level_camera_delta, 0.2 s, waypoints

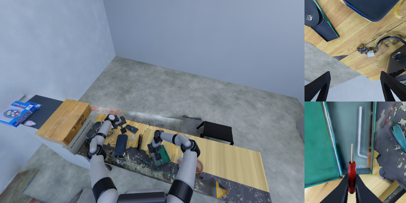R 1 1105 462, 0 100 0, -95 0 -33, 9. L -315 1024 672, -18 94 29, -84 0 -55, 69. Camera 1184, -1 73 68, 100 2 0

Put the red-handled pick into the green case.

R502526503500501500495 L501500500500500500501
